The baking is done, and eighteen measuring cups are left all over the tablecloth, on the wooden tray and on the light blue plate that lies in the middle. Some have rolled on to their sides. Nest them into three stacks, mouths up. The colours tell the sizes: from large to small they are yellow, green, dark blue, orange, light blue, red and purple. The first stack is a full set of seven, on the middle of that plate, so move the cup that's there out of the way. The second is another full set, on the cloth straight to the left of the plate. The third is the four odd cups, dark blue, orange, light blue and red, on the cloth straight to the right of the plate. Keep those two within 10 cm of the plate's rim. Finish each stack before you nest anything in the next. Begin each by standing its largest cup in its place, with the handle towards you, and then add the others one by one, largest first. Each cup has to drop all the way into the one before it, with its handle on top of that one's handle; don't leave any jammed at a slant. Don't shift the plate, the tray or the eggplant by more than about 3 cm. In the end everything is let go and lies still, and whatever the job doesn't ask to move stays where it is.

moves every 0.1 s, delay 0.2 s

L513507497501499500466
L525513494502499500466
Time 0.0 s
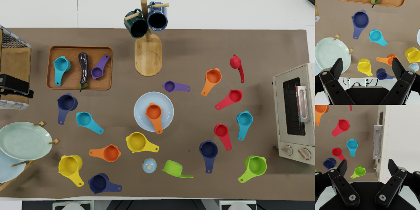C584 R618613270501600494600499499088e602553157 L401612269504599489600497508088e394555158

L536520492503498501468
L543524488504497501484
L545525484504496501500
L543524482505495501500
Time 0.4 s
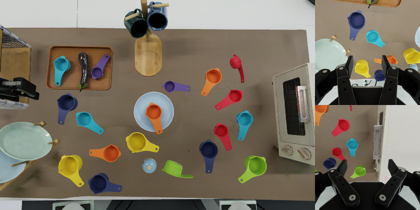C584 R618613270501600494600499499088e602553157 L407616270503599490600497508054e395554158

L541523481505495501500
L540523481505495500500
L540523481505496500500
L540523482505496500500
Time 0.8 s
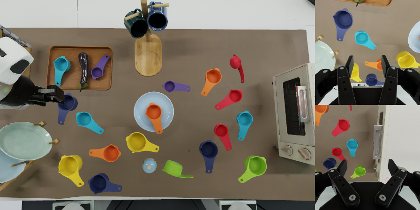C584 R618613270501600494600499499088e602553157 L421623267502600492599498510054e397554154

L540523482505496500500
L540523483505495501500
L540523483505495501500
L539523484505495501500
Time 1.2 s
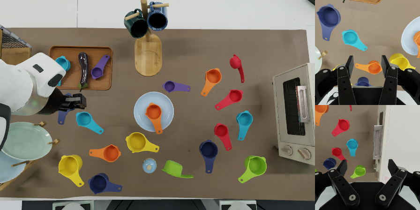C584 R618613270501600494600499499088e602553157 L434632264502600496599498512054e399553151

L538523484505496501500
L537523485505496502500
L536523486505496502500
L536523487505496502500
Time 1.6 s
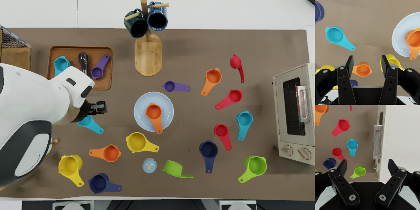C584 R618613270501600494600499499088e602553157 L446638260502600499599498515054e400553151

L536524489506496503500
L537525491506496503500
L538527492505496503500
L538527492505497503500
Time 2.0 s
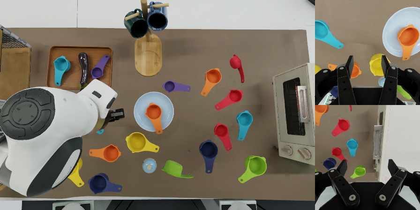C584 R618613270501600494600499499088e602553157 L458644256502600502598498518054e402553150

L538528493505497503500
L539528494505497502500
L539528494505497502500
L539528494505496502500
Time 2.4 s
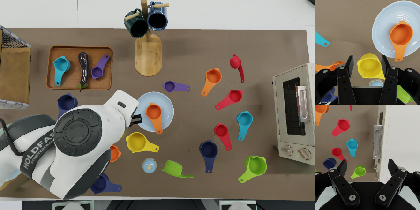C584 R618613270501600494600499499088e602553157 L471652253500600506598499521054e405554154

L539528493505496502500
L540527494505497502500
L529519497504498502500
L528517499504498501500
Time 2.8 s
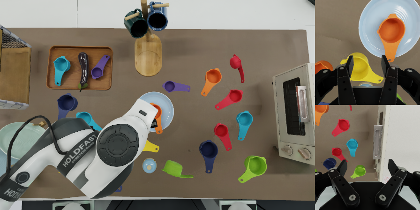C584 R618613270501600494600499499088e602553157 L481660250498600508597500523054e407556158

L526514501504497501500
L526514502504497501500
L522510502503498501500
L520510503503498500500
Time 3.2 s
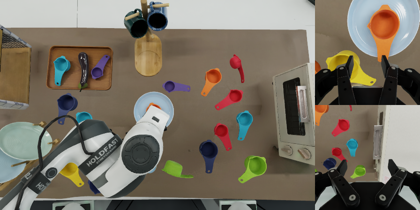C584 R618613270501600494600499499088e602553157 L489666247497599511597500525054e410558162

L517510505503498500500
L516509505503498500500
L515509504503499501500
L515508504503499501500
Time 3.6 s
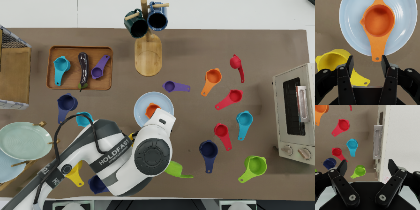C584 R618613270501600494600499499088e602553157 L492669247497599511597500525054e412559164

L514507504503499501500
L514507504503498500500
L513507504503498500500
L511505504503499500500
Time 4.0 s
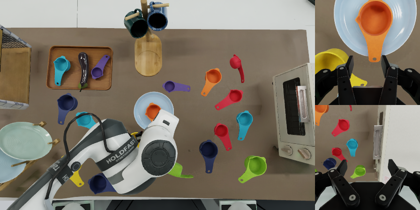C584 R618613270501600494600499499088e602553157 L495671246496599512597501526054e413560166

L509503505
L508501505
L507500505
L507499505
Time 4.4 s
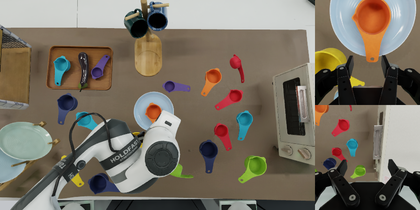C584 R618613270501600494600499499088e602553157 L496673246496599512597501526054e414560167

L507500505
L506500504
L504501503
L501501503
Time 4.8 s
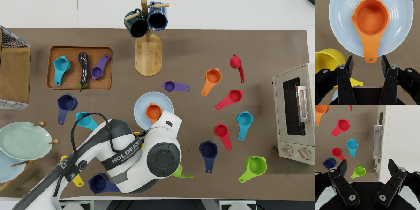C584 R618613270501600494600499499088e602553157 L497672246496599514596500526054e414561167

L499500502
L499500501
L499499500
hold
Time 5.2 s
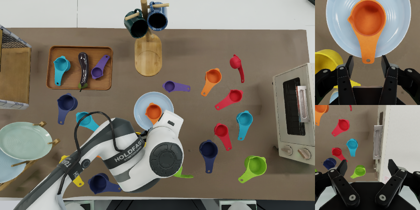C584 R618613270501600494600499499088e602553157 L498673247496599515596500527054e415561168

hold
L499507501
L500514502
L500519502
L500517500
L500516500
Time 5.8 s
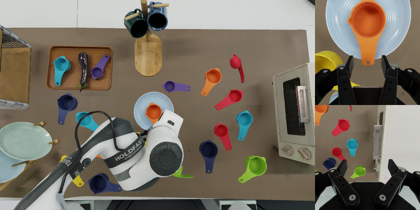C584 R618613270501600494600499499088e602553157 L498674248496599515596500527054e415562168

L499513500
L498511500
L498511500
L498511500
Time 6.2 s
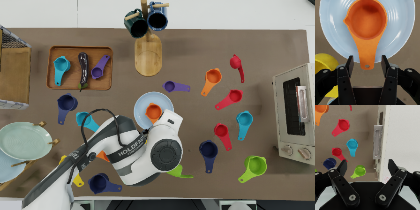C584 R618613270501600494600499499088e602553157 L498679249496599515596500526054e416563171

L498512499
L498510499
L498507498
L498504498
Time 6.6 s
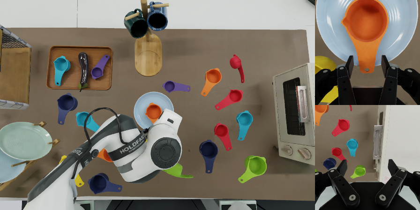C584 R618613270501600494600499499088e602553157 L498682249496599515596500526054e417564172

L498502498
L498501498
L498501498
L498501498
L497501498
L498501498
L498500499
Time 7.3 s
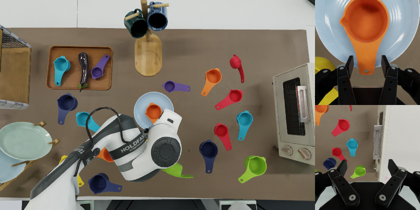C584 R618613270501600494600499499088e602553157 L498683249496599515596500527054e417564173

L498499499
L498498500
L499498500
L499498500
L499498500
L499498499
L499498499
L499498499
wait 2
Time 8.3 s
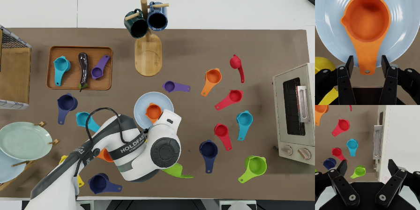C584 R618613270501600494600499499088e602553157 L498683249496599515596500527054e417564173

hold
hold
hold
hold
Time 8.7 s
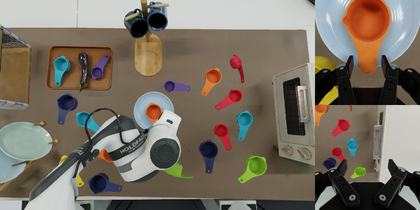C584 R618613270501600494600499499088e602553157 L497683249496599515596500527054e417564172

L500500500500500500460
L500500500500500500460
L500499500500500500460
L500499500500500500465
L500486500500500500467
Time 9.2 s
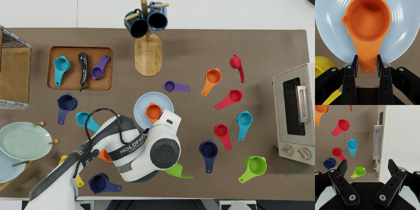C584 R618613270501600494600499499088e602553157 L497683249496599515596500527034e417564172

L500472500500500500467
L507461499500500500467
L513454497
L529462494
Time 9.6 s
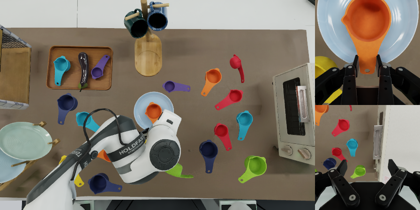C584 R618613270501600494600499499088e602553157 L497678249495598517596500527034e416563170

L541472493496500499490
L551488492495500499490
L557500493495499499490
L560510495495499499490
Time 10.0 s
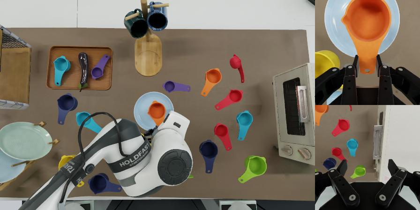C584 R618613270501600494600499499088e602553157 L502667248495598519597500526034e416562168

L561516498495499500490
L560519501496500500490
L558521503497500501490
L543517506
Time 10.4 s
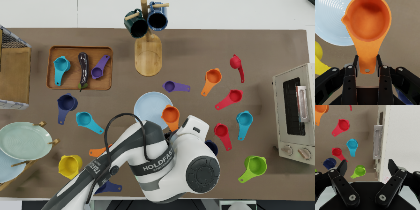C584 R618613270501600494600499499088e602553157 L519668244496598517596499526033e423567172

L537519506
L532520507
L529520507
L523516506
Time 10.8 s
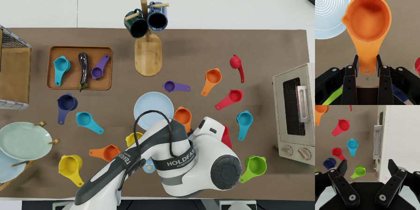C584 R618613270501600494600499499088e602553157 L529672243496599516597499526033e430573177

L517517506
L512518507
L509518507
L508517507
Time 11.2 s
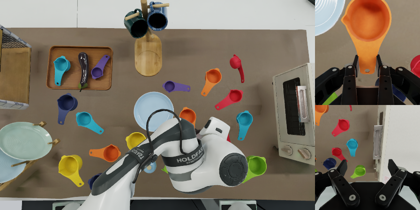C584 R618613270501600494600499499088e602553157 L534676243496599516597499526033e434577179

L509516507
L510515506
L511515506
L511515506
